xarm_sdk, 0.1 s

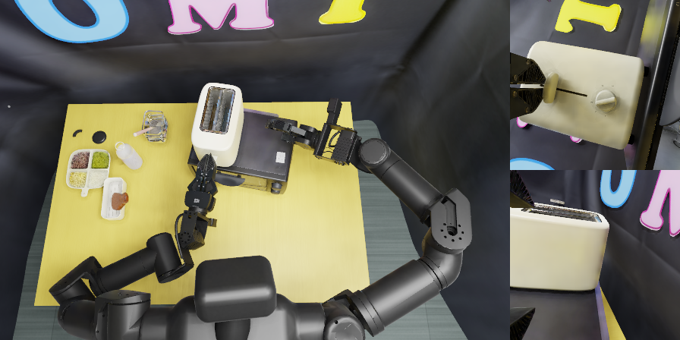R 552 -99 335, 42 80 -42, 4 -48 -88, 108. L 458 90 328, 99 -17 3, 17 96 -21, 6. Camera 74 -44 1365, 32 0 -95, -1 -100 0
right.set_servo_cartesian([552.4, -99.1, 334.7, -115.4, -13.5, -21.3])
right.set_gripper_position(850)
left.set_servo_cartesian([458.0, 89.9, 327.6, -82.9, 77.9, -92.8])
left.set_gripper_position(49)

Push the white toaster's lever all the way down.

right.set_servo_cartesian([552.3, -99.0, 334.4, -115.5, -13.5, -21.4])
right.set_gripper_position(848)
left.set_servo_cartesian([457.3, 88.9, 306.7, -85.0, 78.0, -95.0])
left.set_gripper_position(43)
